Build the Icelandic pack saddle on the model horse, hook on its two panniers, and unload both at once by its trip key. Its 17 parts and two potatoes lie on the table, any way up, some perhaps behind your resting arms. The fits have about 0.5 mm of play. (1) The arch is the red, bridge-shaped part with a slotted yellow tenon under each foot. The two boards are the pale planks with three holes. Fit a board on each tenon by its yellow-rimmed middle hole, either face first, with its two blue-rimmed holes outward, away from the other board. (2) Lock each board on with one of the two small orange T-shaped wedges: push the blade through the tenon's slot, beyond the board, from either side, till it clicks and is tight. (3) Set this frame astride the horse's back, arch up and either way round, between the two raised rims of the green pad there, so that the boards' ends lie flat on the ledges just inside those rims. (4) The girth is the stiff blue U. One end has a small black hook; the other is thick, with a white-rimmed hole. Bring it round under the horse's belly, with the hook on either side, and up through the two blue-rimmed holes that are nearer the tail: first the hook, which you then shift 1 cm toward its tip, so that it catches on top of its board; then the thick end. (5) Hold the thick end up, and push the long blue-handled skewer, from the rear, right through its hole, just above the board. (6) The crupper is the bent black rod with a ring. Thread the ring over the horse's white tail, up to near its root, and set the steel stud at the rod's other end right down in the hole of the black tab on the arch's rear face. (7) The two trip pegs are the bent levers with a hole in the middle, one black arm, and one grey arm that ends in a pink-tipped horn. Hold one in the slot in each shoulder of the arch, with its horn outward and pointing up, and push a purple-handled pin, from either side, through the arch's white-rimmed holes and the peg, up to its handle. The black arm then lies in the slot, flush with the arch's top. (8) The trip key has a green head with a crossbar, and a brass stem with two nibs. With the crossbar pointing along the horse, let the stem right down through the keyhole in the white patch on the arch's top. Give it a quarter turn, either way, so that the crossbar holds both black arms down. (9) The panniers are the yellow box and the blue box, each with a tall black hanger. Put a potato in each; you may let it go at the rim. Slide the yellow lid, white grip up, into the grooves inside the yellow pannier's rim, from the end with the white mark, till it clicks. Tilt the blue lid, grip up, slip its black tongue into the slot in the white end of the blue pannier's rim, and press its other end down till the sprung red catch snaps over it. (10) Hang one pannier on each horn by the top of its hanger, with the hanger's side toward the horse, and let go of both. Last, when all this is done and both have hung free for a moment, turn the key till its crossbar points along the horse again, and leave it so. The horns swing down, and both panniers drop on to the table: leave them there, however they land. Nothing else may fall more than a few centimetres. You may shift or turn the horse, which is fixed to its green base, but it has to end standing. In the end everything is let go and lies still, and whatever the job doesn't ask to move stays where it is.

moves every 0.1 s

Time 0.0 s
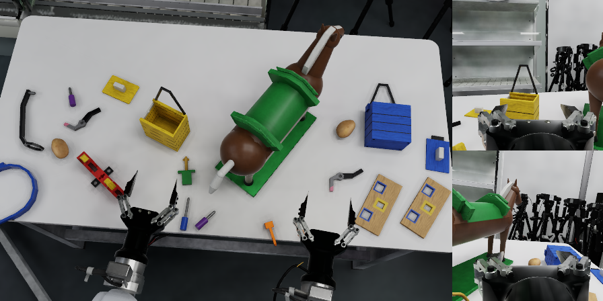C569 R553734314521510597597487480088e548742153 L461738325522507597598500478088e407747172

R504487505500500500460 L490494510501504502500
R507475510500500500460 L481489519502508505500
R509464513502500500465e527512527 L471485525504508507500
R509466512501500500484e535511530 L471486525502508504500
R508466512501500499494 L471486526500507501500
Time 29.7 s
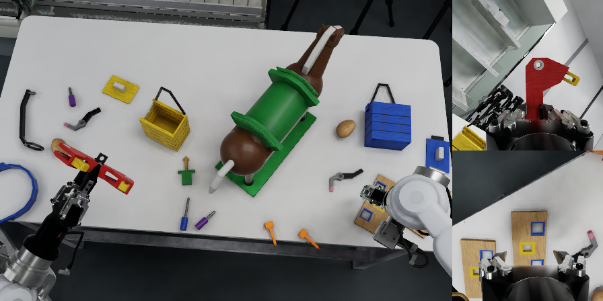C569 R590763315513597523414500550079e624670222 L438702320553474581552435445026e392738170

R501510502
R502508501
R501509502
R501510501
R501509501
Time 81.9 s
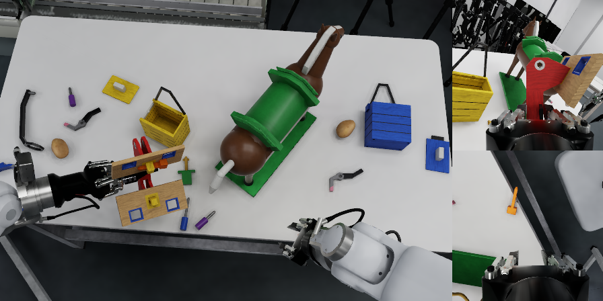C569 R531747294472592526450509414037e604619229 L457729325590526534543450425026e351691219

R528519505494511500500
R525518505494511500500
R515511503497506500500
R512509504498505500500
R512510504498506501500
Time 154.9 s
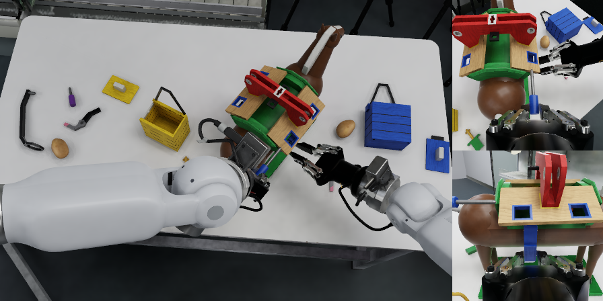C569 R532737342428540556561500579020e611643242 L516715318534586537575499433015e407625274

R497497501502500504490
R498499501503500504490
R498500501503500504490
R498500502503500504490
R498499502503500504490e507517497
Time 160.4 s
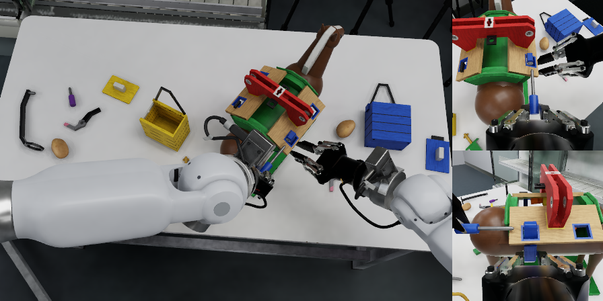C569 R531728339431550553561500579020e617644230 L518716320534586537574499433015e409625276

L503503507e507497501
L502503505e507495499
L500501504
L499500503
L499499502
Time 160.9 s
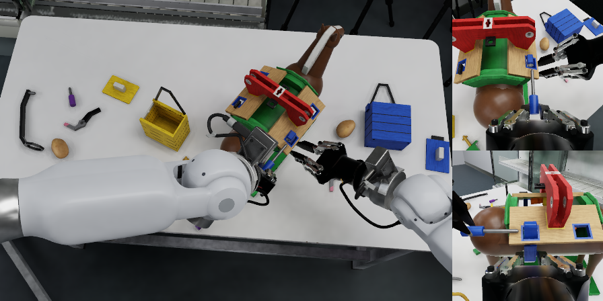C569 R532728339432550553561500579020e617644230 L519717322534586537574499433015e411624276

hold
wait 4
L502499503
L503498505
L503499503
L503501502
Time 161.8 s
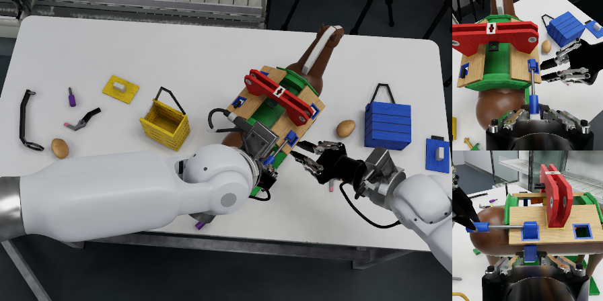C569 R532728339432550553561500579020e617644230 L519716324534586537575499434015e412624276

L504501502
L504501503
L504501504
L503500503
hold
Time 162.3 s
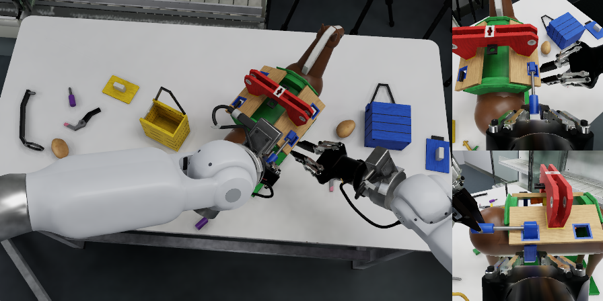C569 R532728339432550553561500579020e617644230 L521717325534586537575499433015e413625277

hold
hold
L502501502501500499490
L503501504
L504501505
L505500506
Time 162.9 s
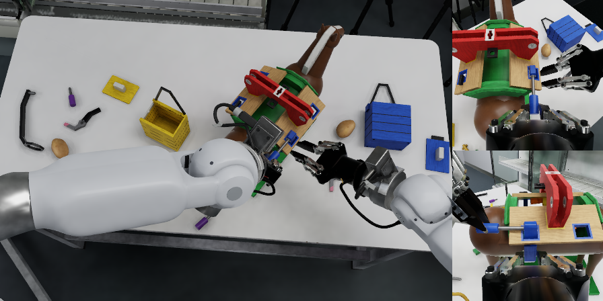C569 R532728339432550553561500579020e617644230 L522717327535586538575499433015e414625277

L504500504
L504500504
L504501505
L503501504
L503500504
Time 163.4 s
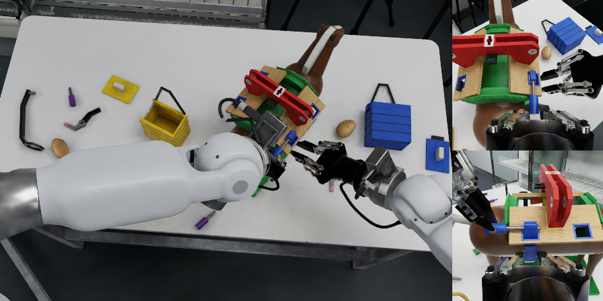C569 R532729339432550553561500579020e617644230 L524717329535586538575499433015e416626278

L503500504
L502500503
hold
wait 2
L501500501500500500514
L501500501500500500512
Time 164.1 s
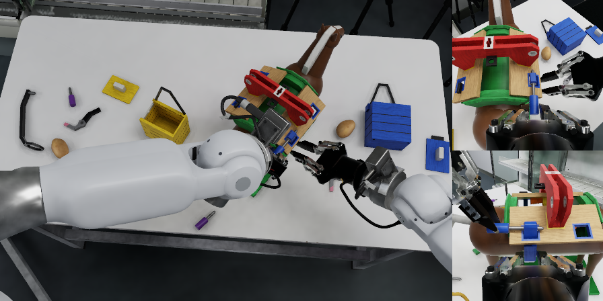C569 R532729339432550553561500579020e617644230 L524717330535586538575499433020e416626279

L500500500500499500510
L500501498
L500501497
L500501498
hold
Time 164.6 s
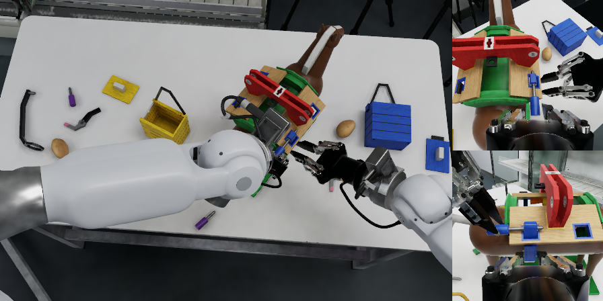C569 R532729339432550553561500579020e617644230 L525717330535586538575499434026e417626279

hold
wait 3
R499500500500500500514
R499500500500500500514
R499499500500500500512
R498497501
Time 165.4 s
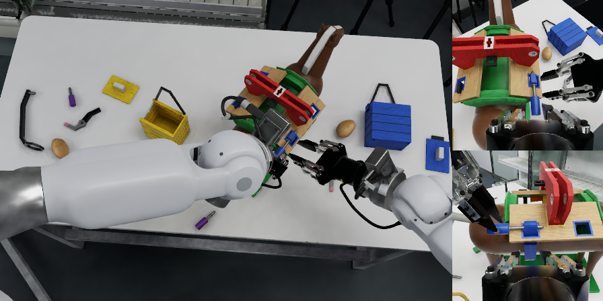C569 R532729339432551553562501579032e617644230 L525717330534586538575499434026e417626279

R498497501
R499497501
R499498501
R500498501
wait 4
R508494494 L497492497
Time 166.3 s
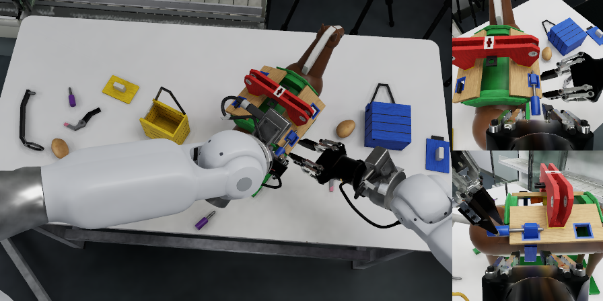C569 R532728338432550553561500579032e617644229 L524717329534586538575499434026e416625278

R516489488 L494484493
R519487486 L493479492
R518486486 L493479492
R510491492 L492476490
R502497497 L491475490
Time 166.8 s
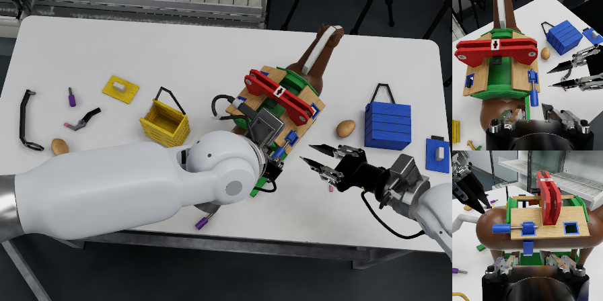C569 R539723333432550553562500579032e621648217 L521707325534586537575499434026e412620273

R499501498 L494482494
R499502498 L495486495
R500502499 L495486494e496487487
R500502499 L496485495e497486486
L495488497
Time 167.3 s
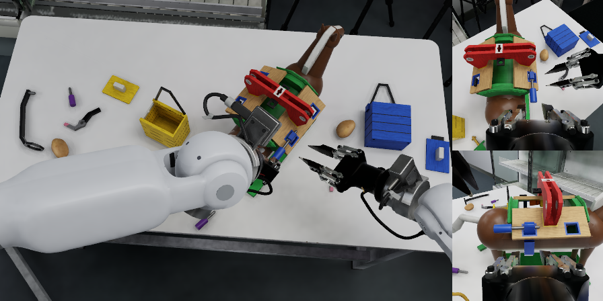C569 R539723333432550553562500579032e621648217 L518700322534586538575499434026e410615268

L495492497
L496493497
L497493497
L498492497e498492491
L498492497e497494492
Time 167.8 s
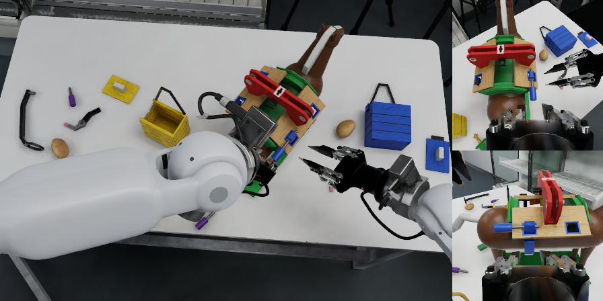C569 R539723333432550553562500579032e621648217 L517696320535586538575499434026e408614266

L497495498
L498498499
Le500498498
Le501497497
Le501497497
L494499508500498499500e495503500
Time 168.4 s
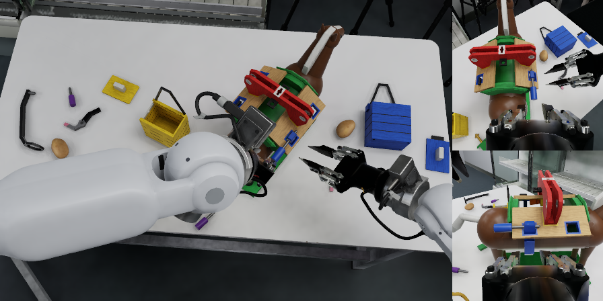C569 R539723333432550553562500579032e621648217 L516695320535586538575499434026e405615265

L475497532501493496500e483507497
L446495564502485492500e466514493
L410499589502477489500e452522487
L376510597503472488500e444529481
L414511559501482493500e464519487
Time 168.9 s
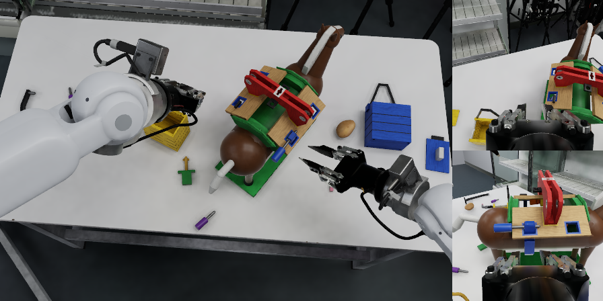C569 R539723333432550553562500579032e621648217 L480696355534579552590488459026e387623260

L397522550500481494500e464523483
L353537554502476493500e452533473
L378534539500479496500e463526478
L379546516498481497500e468527476
L354560505499480497500e463534467
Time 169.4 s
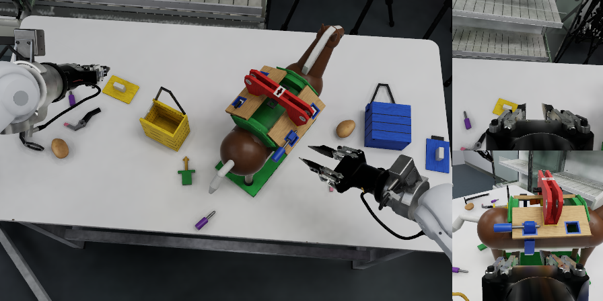C569 R539723333432550553562500579032e621648217 L422712375522575562597480489026e370636250

L378553500498482499500e472527474
L399555482497485499500e479523476
L396556473498487500500e478526471
L415549474496488501500e484521478
L445536477497492500500e490514485
